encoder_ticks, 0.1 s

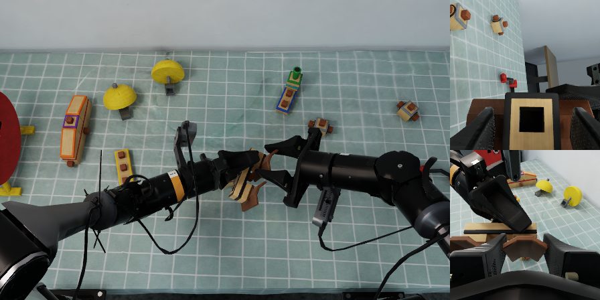R joints 12 76 -39 76 46 72, 259 -77 192, 33 80 -51, 93 -37 2, 43. L joints -40 97 -33 34 -57 -97, 267 -41 175, 40 -90 -15, -12 -22 97, 47. Camera -7 -3 852, 40 0 -92, 1 -100 0
2190,2908,1609,2915,2568,2868,43,1597,3151,1671,2431,1402,939,47

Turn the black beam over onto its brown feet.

2190,2908,1609,2915,2568,2868,0,1589,3162,1658,2411,1409,949,47
